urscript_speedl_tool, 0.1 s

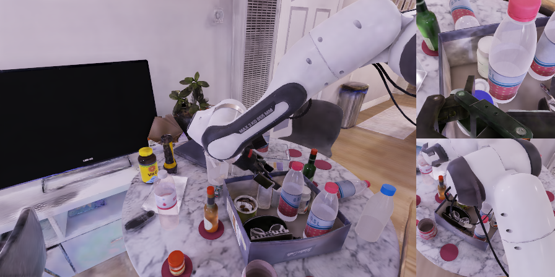R 219 434 540, 80 60 -4, -4 0 -100, 88. Camera 600, -1 46 89, 100 2 0

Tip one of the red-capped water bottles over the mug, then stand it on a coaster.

speedl(in_tool([0.000, 0.002, 0.104, 0.03, 0.01, 0.00]), a=5)
rq_move(0)
